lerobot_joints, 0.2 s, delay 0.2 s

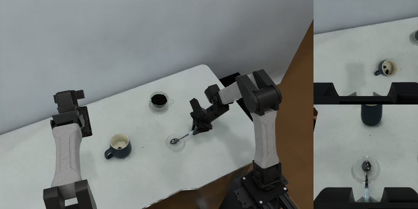R joints -7 122 60 -22 -48 -80, 348 -246 60, 15 73 -67, 97 -23 -4, 12. L joints -13 102 91 -45 0 0, 414 205 286, 54 -13 -83, -23 -97 1, 34. Camera -173 213 1175, 53 -27 -80, -46 -89 0
{"right_j1.pos": -6.7, "right_j2.pos": 122.4, "right_j3.pos": 59.6, "right_j4.pos": -21.9, "right_j5.pos": -47.8, "right_j6.pos": -80.0, "right_grip.pos": 16, "left_j1.pos": -13.4, "left_j2.pos": 101.8, "left_j3.pos": 90.6, "left_j4.pos": -45.1, "left_j5.pos": 0.2, "left_j6.pos": -0.1, "left_grip.pos": 46}

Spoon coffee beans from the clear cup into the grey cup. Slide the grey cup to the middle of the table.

{"right_j1.pos": -7.2, "right_j2.pos": 127.0, "right_j3.pos": 58.4, "right_j4.pos": -16.0, "right_j5.pos": -53.7, "right_j6.pos": -80.4, "right_grip.pos": 0, "left_j1.pos": -13.4, "left_j2.pos": 101.8, "left_j3.pos": 90.6, "left_j4.pos": -45.1, "left_j5.pos": 0.2, "left_j6.pos": -0.1, "left_grip.pos": 47}
